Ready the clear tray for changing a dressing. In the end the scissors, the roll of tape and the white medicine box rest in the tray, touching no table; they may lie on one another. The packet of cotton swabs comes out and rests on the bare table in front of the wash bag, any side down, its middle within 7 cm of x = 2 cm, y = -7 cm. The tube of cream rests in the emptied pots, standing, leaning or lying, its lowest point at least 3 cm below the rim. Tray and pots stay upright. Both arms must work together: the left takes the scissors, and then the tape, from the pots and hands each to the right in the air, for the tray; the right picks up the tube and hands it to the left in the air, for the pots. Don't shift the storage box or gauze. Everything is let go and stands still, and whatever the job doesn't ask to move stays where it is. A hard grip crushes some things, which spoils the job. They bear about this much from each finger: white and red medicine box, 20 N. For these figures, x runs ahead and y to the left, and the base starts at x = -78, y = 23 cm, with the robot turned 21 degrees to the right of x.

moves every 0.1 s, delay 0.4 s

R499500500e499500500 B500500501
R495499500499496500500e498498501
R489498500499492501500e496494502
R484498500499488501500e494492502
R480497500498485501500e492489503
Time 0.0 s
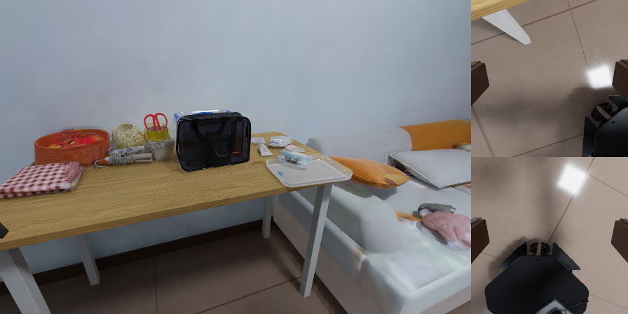C523 R618571324503600502572499431074e665562324 L381579338502596527600497503074e325568320 E500523

R476496499497483501500e490486503
R472496498497481501500e488484503
R469496498498478501500e487482503
R467496498498477502500e486480503
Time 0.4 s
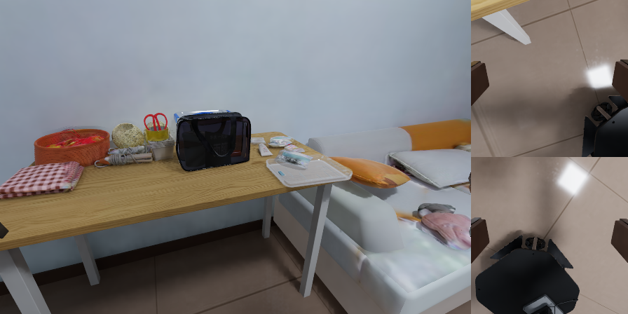C523 R612571324501600500581499442074e663559324 L381579338502596527600497503074e325568320 E500523

R466496497497476502500e485478502
R465497496497475501500e484476501
R464498496498476501500e483474500
R464499497498476502500e483473498
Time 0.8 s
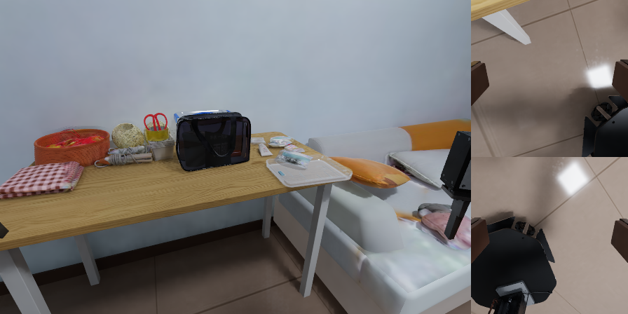C523 R599569324499600496595499469074e658552326 L381579338502596527600497503074e325568320 E500523

R465500498499476502500e483473497
R466501498500477501500e482472496
R468502499500477501500e482472495
R470503501500478501500e483472493
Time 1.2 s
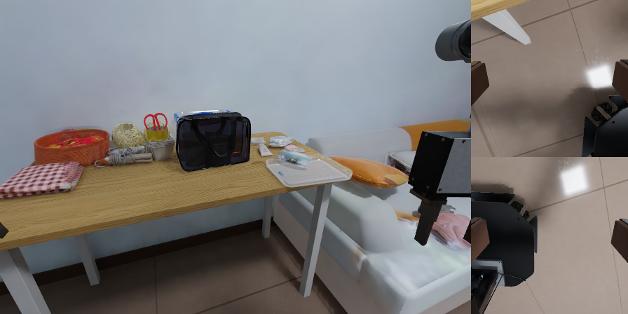C523 R583568323498600492600502507074e651542326 L381579338502596527600497503074e325568320 E500523

R472504503501480501500e483473492
R474505505502482501500e484474491
R477505506502483501500e484475490
R479505508502484500500e485477490
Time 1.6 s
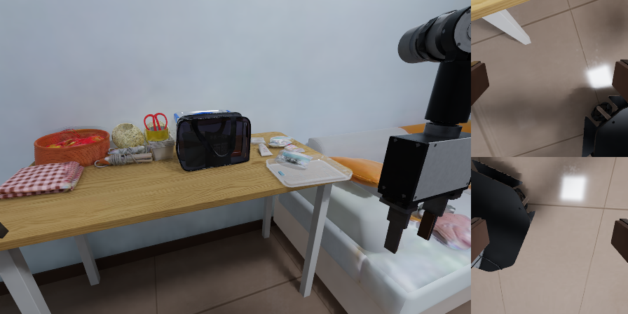C523 R569569323499600491591505542074e644531324 L381579338502596527600497503074e325568320 E500523

R482505509503486500500e485479490
R485504509503487500500e488481490
R488503509503489500500e489483491
R490502508503491500500e491486492
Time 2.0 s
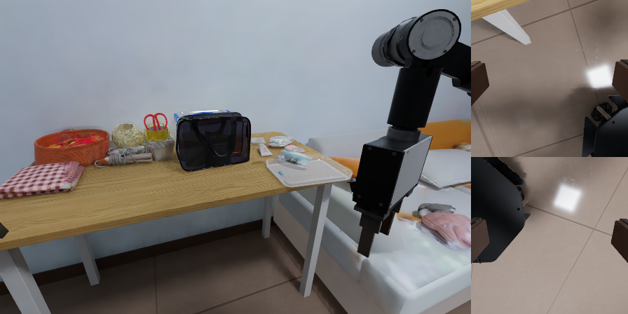C523 R557571326499600493576506565074e638520321 L381579338502596527600497503074e325568320 E500523

R493502507503493500500e493489493
R495502506502495500500e495492495
R498501503e496496497
Re498499499
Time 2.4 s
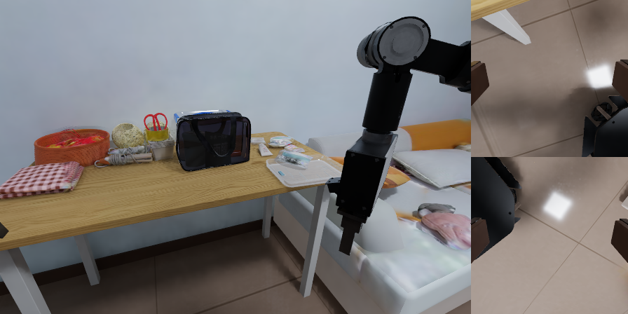C523 R551572330499600497562503578074e633512317 L381579338502596527600497503074e325568320 E500523

hold
hold
hold
hold
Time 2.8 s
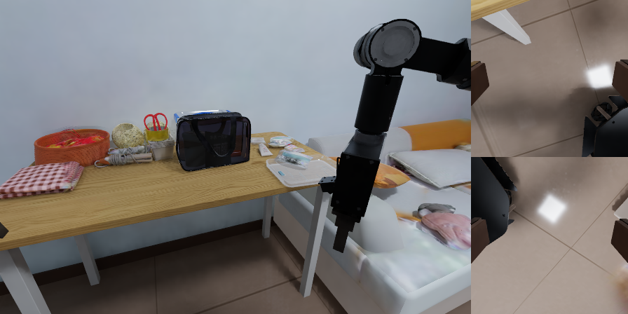C523 R550573332499600499557501582074e631509315 L381579338502596527600497503074e325568320 E500523

Le500500500
L502500500499502500500e500499500
L505500501497505500500e501497500
L507499501496508500500e501495500
L509498502495510500500e501494501
L510497502494511500500e502492501
L512497502494512499500e502491500
L514496504494514498500e501490500
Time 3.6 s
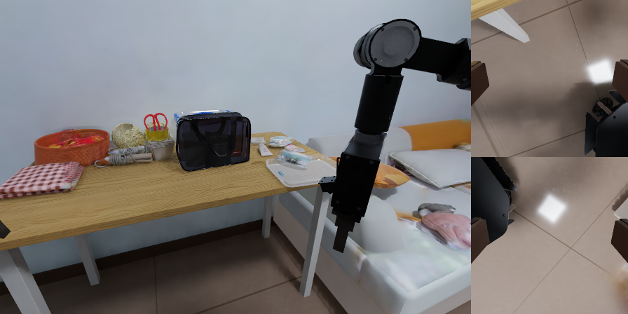C523 R550573332499600499557501582074e631509315 L383579338503597524600497498074e325567320 E500523

L515495505493516497500e502489500
L516494505493516496500e502488500
L516493506494516495500e502487500
L517492507494517494500e503486500
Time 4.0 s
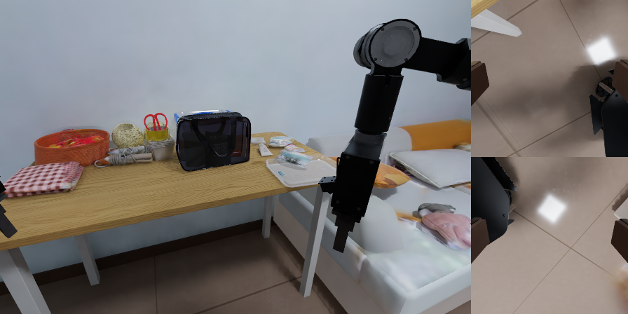C523 R550573332499600499557501582074e631509315 L388577339508599514598495479074e326563320 E500523

L518490509495517493500e503485500
L518489512496516491500e503485499
L517488514497516490500e503485499
L517487515498516490500e504484499
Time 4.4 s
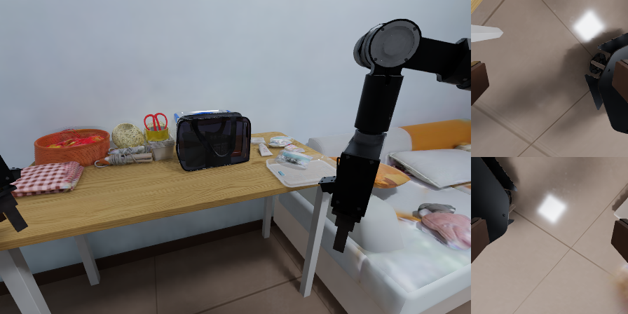C523 R550573332499600499557501582074e631509315 L395574341516599501589486456074e327558320 E500523

L517486517500515489500e504484499
L515484520502513488500e503485498
L513483522503512487500e503485497
L512483524504511487500e503485497
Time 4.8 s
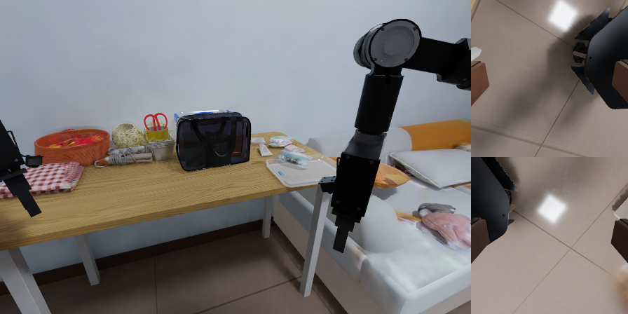C523 R550573332499600499557501582074e631509315 L403570346528595489571472436074e328551320 E500523

L510483525506510488500e504485498
L508482526507508488500e504486497
L506482528508507489500e504487497
L503482528510506490500e504487497
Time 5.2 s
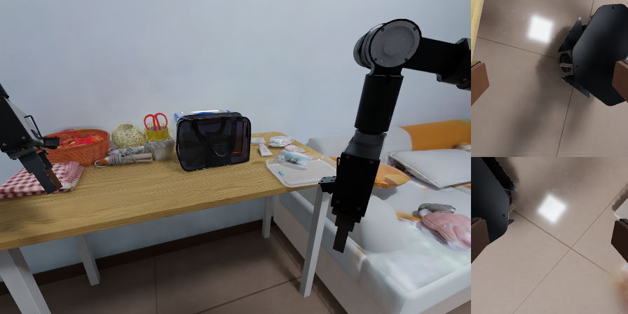C523 R550573332499600499557501582074e631509315 L410562355544589485550462422074e330545319 E500523

L501482527510505490500e503488497
L499483526510504491500e503489497
L498484525510503493500e503490498
L497485522509503494500e504491498
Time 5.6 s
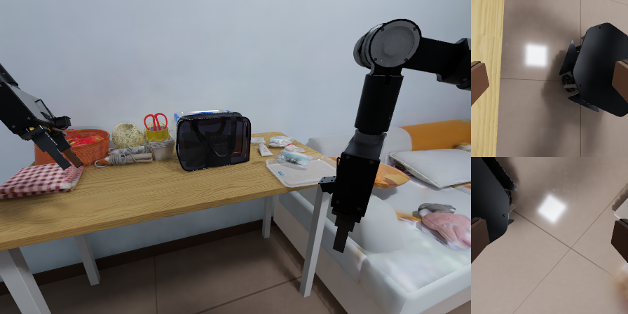C523 R550573332499600499557501582074e631509315 L413555367557581488533464412074e331539318 E500523

L497486520509502495500e503492498
L497488517508501496500e502494498
L497491513506501497500e502495498
L497494510504501498500e501496499
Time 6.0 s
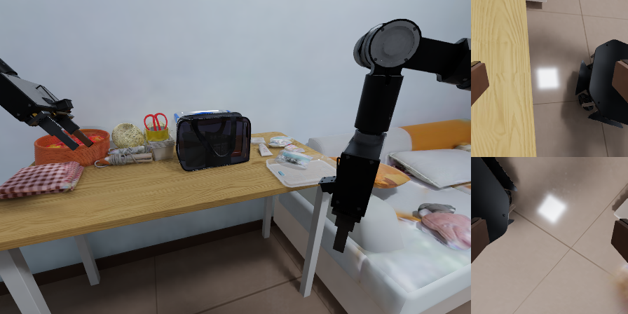C523 R550573332499600499557501582074e631509315 L413547378567574496523474406074e332534317 E500523

L498496506e501498499
L500499502e499500499
hold
hold
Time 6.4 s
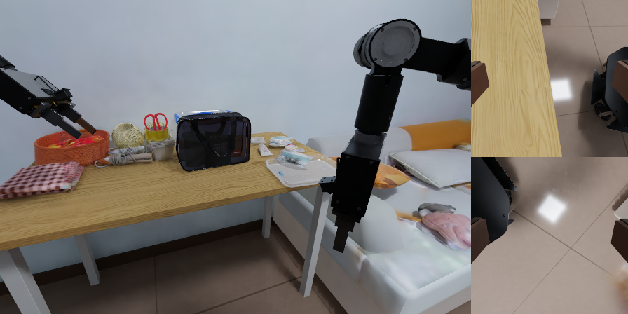C523 R550573332499600499557501582074e631509315 L412543384571570502519483403074e333532316 E500523

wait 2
B504499501
B509497502
B514496503
B518495504
B520494504
B520494504
B520494504
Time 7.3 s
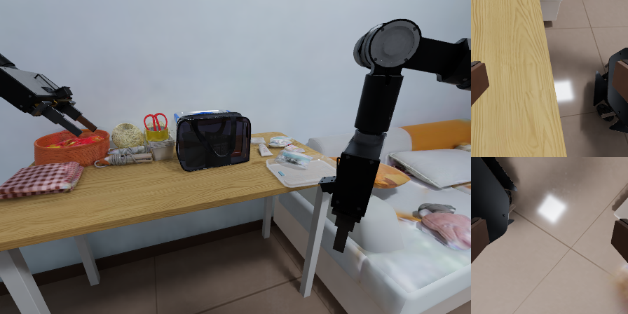C523 R550573332499600499557501582074e631509316 L412542386571570502519484403074e334531316 E500523

B520494505
B520494505
B520493505
B520493505
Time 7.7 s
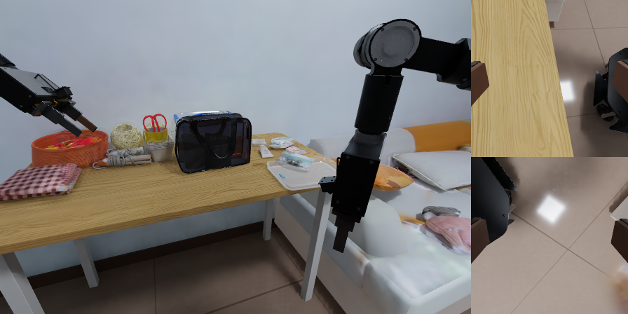C523 R553570328499600499557501582074e635507312 L416539381571570503519484403074e338528311 E500523

B520493504
B520494504
B520494504
B520494504
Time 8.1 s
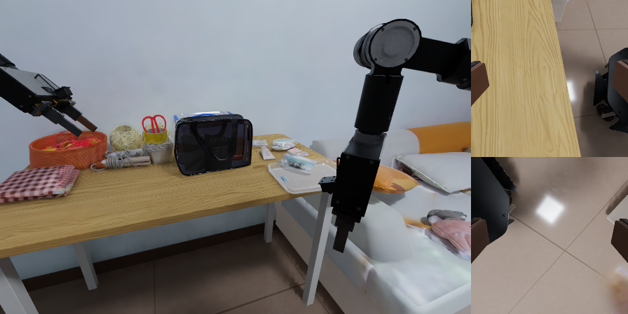C523 R550571327499600499556501583074e632507312 L412540378571570504521484404074e335529307 E500523

B520494505
B520493505
B520493505
B520493505
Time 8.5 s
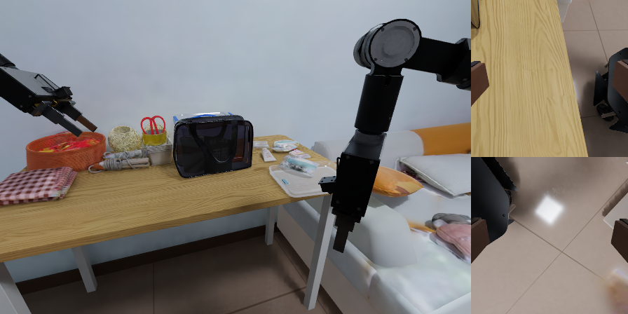C523 R550572330499600499557501582074e631508313 L413541384571570502519484403074e334530315 E500523

B520494504
B520494504
B520494504
B520494505
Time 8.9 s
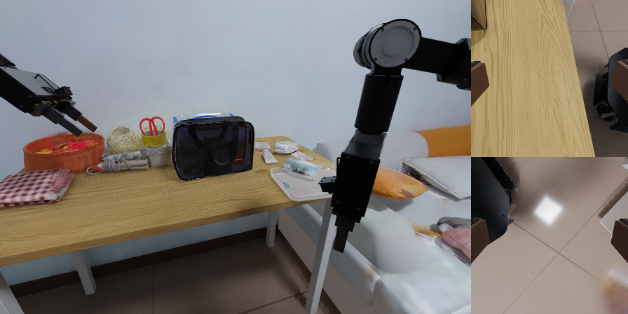C523 R548571330499600499555501583074e630507315 L409540380571570504521484404074e333529309 E500523

B520493505
B520493505
B520493505
B520494504
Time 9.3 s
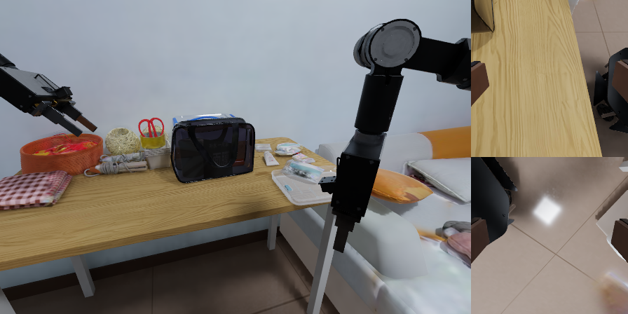C523 R545570333499600499556501583074e627506318 L406539384571570504521484404074e330528313 E500523

B520494504
B520494505
B520494505
B520493505
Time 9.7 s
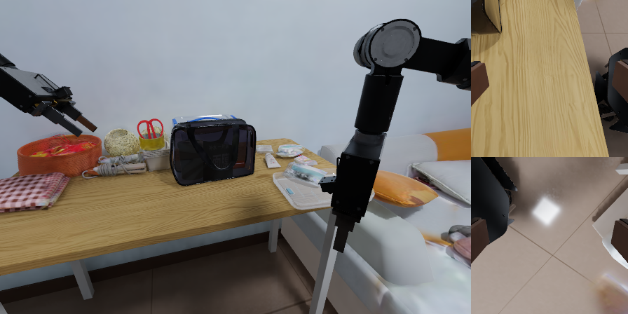C523 R549568331499600499557501582074e631505314 L412537385571570502519484403074e334526316 E500523

B520493504
B520493504
B520493505
B520494505
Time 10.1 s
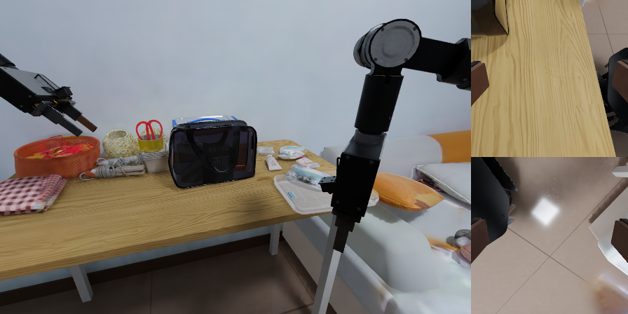C523 R549571328499600499556501583074e630507313 L410540380571570503520484403074e333529310 E500523

B520494504
B520494504
B520494504
B520493505
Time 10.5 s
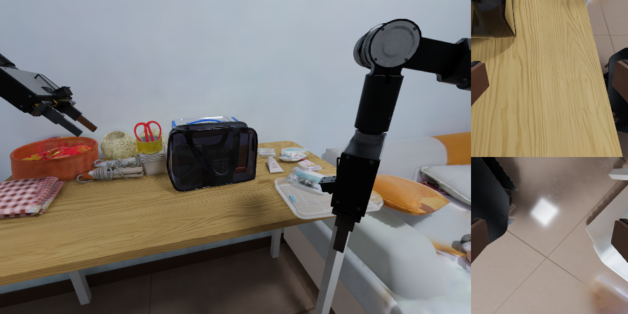C523 R549570328499600499557501582074e630507312 L411539381571570503520484403074e333528311 E500523

B520493505
B520493505
B520494505
B520494504
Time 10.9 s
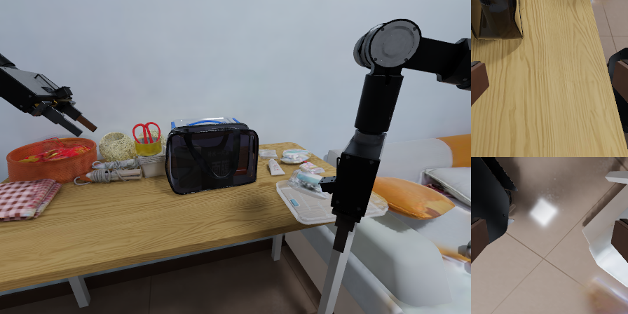C523 R549571330499600499557501582074e630508313 L411541383571570503519484403074e334530313 E500523

B520494504
B520493504
B520493505
B520493505
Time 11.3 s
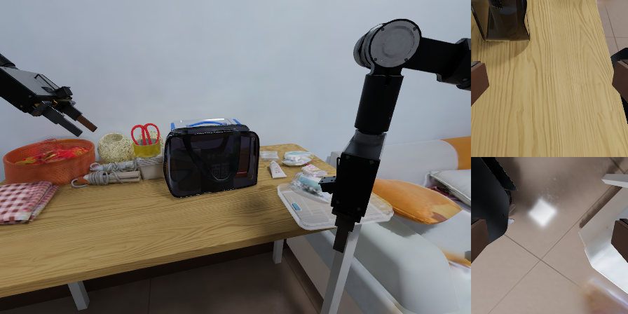C523 R551573324499600499557501582074e633510308 L414542377571570503520484403074e336531307 E500523

B520494505
B520494505
B520494504
B520493504
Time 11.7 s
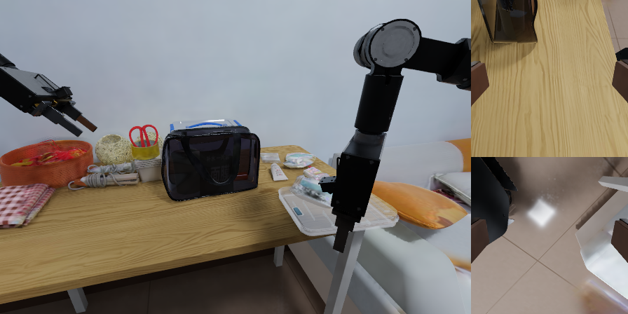C523 R551572333499600499558501581074e632508316 L414541388571570502518484403074e335530319 E500523

B520493504
B520493504
B520493505
B520494505
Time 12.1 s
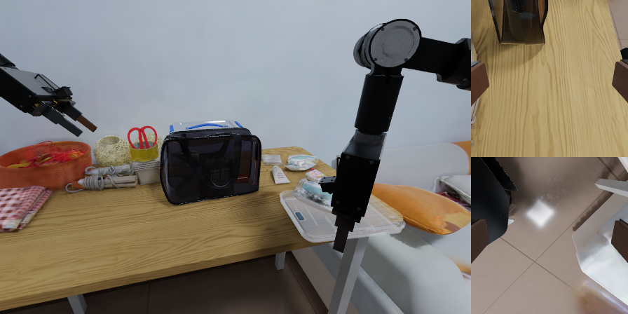C523 R546569324499600499557501582074e627506308 L408539377571570503520484403074e331528307 E500523

B520494505
B520494505
B520493504
B520493504
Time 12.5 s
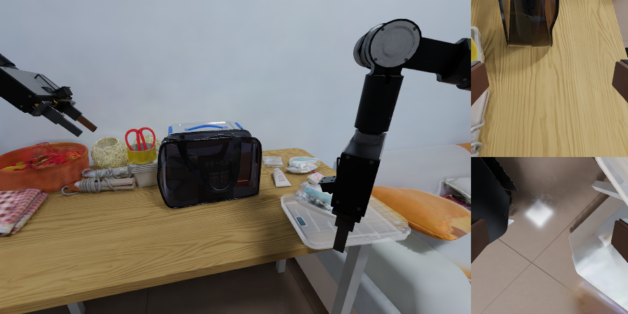C523 R549571329499600499557501582074e630508313 L411540383571570503519484403074e333529313 E500523

B520493505
B520493505
B520494505
B520494504
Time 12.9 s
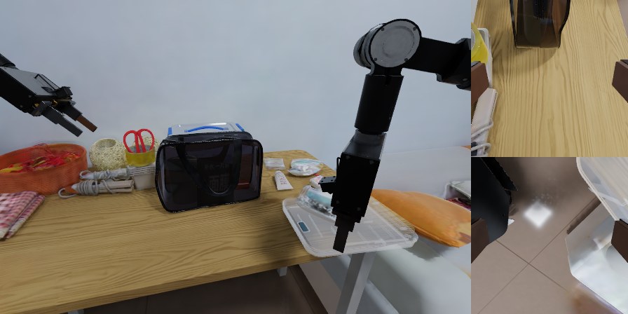C523 R549571327499600499557501582074e630508310 L411540380571570503519484403074e333529311 E500523

B520494504
B520493504
B520493505
B520493505
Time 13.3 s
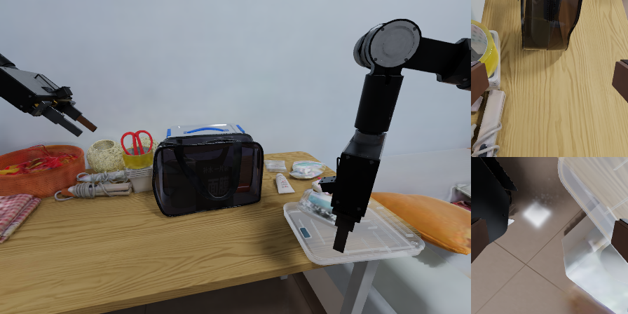C523 R549570331499600499556501583074e631507315 L411539383571570503520484403074e334528313 E500523

B520493504
B520494505
B520494505
B520494504
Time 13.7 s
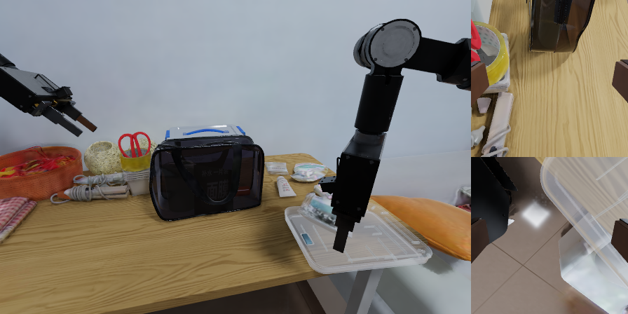C524 R550571330499600499557501582074e631507313 L412540383571570503519484403074e335529313 E500523

B520493505
B520493505
B520493504
B520493504
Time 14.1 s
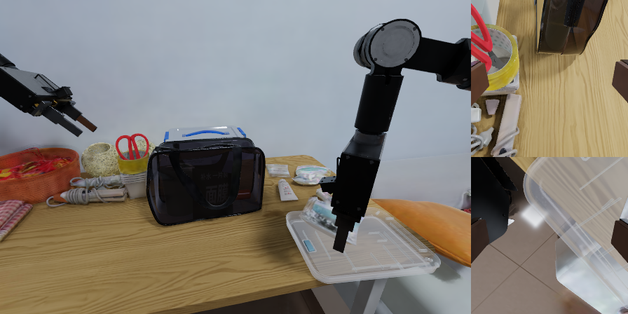C523 R549570328499600499557501582074e630507311 L412540381571570502519484403074e334529312 E500523

B519494505
B519494505
B519494505
B520493505
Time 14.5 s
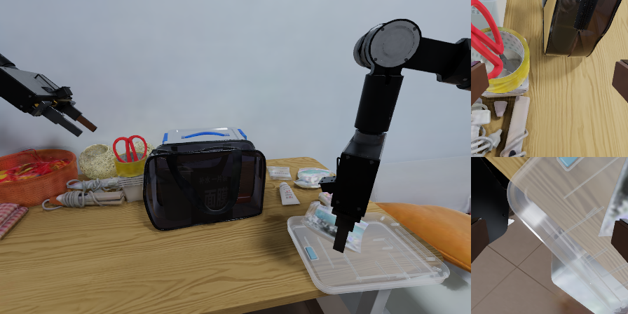C523 R548569329499600499557501582074e630505313 L410538382571570503520484403074e333527311 E500523

B520493504
B520493504
B520493505
B520493504
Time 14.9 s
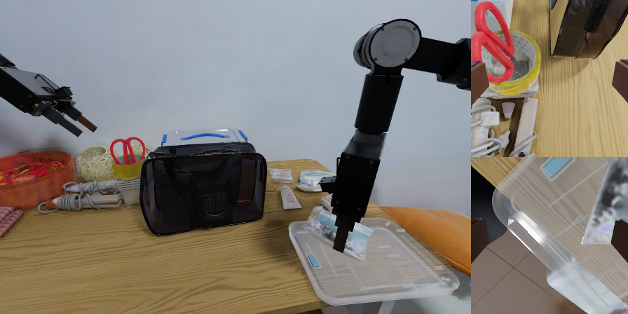C523 R548571328499600499557501582074e629508312 L410540381571570503520484403074e332529311 E500523

B520494504
B520494505
B520494505
B520493505
